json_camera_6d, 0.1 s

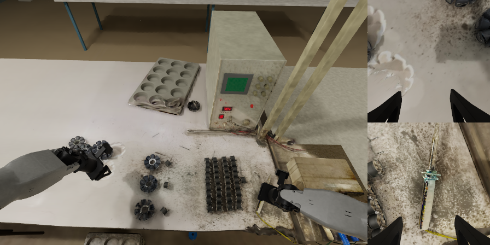R 357 305 757, 15 34 93, 91 33 -27, 59. L -352 209 811, 25 39 89, 74 52 -43, 55. Base. Camera 861, 0 -65 -76
{"right": {"position": [0.357, 0.305, 0.757], "rotation": [0.396, -0.880, 0.263, 0.906, 0.328, -0.267], "gripper": 0.059}, "left": {"position": [-0.352, 0.209, 0.811], "rotation": [0.628, -0.761, 0.160, 0.738, 0.518, -0.434], "gripper": 0.055}, "base": [0.000, 0.000, 0.000]}

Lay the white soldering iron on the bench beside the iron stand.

{"done": true}
